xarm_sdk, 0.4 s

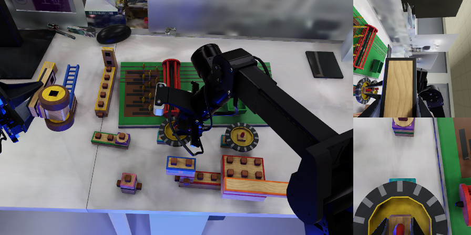R 397 -2 87, -5 48 -88, 100 2 -5, 19. L 353 264 240, 75 -66 -5, 1 -6 100, 31. Camera -1 -2 701, 57 1 -82, 8 -100 4
right.set_servo_cartesian([396.7, -1.7, 87.5, -176.9, -28.8, 89.7])
right.set_gripper_position(188)
left.set_servo_cartesian([352.5, 263.8, 240.2, 92.8, -2.3, 48.3])
left.set_gripper_position(301)

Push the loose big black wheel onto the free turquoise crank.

right.set_servo_cartesian([355.3, 108.3, 107.4, -178.5, -32.0, 80.9])
right.set_gripper_position(0)
left.set_servo_cartesian([318.4, 315.7, 259.8, 93.5, -2.4, 47.3])
left.set_gripper_position(0)
